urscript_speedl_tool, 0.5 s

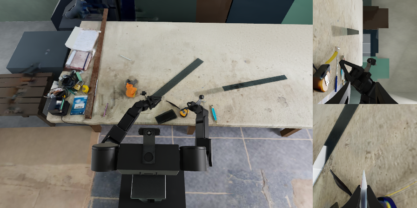R 252 1204 693, -41 57 71, 78 63 -5, 6. L 28 1114 683, 89 6 44, 8 -100 -2, 29. Camera 1278, 0 87 50, 100 0 0

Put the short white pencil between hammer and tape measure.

speedl(in_tool([-0.006, 0.078, -0.015, -0.45, -0.09, -0.51]), a=5) # right
rq_move(253) # right
speedl(in_tool([-0.001, 0.001, 0.001, 0.00, -0.01, -0.01]), a=5) # left
rq_move(179) # left
